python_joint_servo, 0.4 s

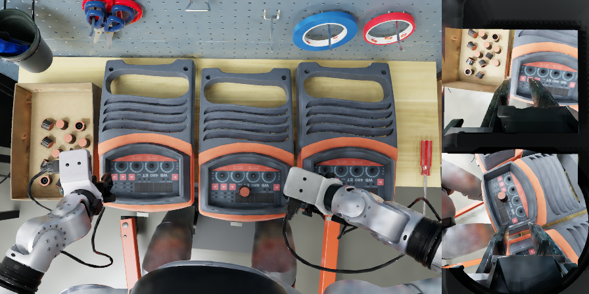R joints -35 -83 71 -33 40 19 8, 154 -121 130, 16 56 -81, 96 -29 -1, 35. L joints 23 61 2 -29 -87 34 37, 159 253 126, 41 5 -91, 16 -99 1, 31. Camera 153 0 855, 10 2 -99, 3 -100 -2
right.servo_j([-0.619, -1.457, 1.233, -0.576, 0.706, 0.327, 0.134])
right.gripper.move(0.035)
left.servo_j([0.409, 1.062, 0.030, -0.512, -1.511, 0.588, 0.652])
left.gripper.move(0.031)

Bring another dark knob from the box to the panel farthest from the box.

right.servo_j([-0.636, -1.376, 1.249, -0.648, 0.702, 0.447, 0.065])
right.gripper.move(0.036)
left.servo_j([0.430, 1.080, 0.166, -0.316, -1.621, 0.569, 0.625])
